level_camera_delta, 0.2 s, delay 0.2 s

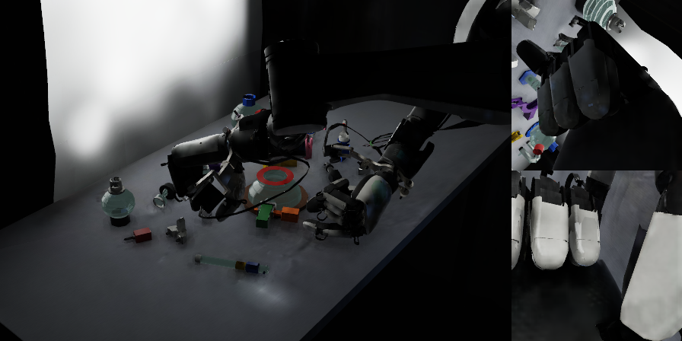R 105 698 1016, -63 76 16, 18 -5 98, 32, tips 43 102 69, 46 45 74, 27 74 5, 40 74 -9, 51 73 -27. L -83 656 972, 18 91 37, -86 -4 50, 34, tips 35 -103 70, 35 -43 71, 12 -75 5, 24 -76 -10, 38 -77 -26. Camera 737, 0 51 86, 100 0 0

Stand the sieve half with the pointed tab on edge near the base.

R500500500500500500506t500499500i500501500 L458523523508516496498t500500500i500500500
